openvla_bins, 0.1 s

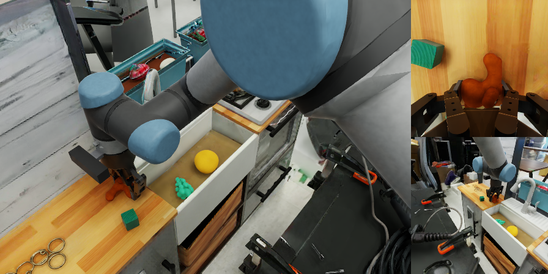R -182 115 828, 0 69 72, -76 -47 45, 50. Camera 807, 0 -69 -72

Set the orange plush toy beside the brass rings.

128 125 125 128 128 128 31
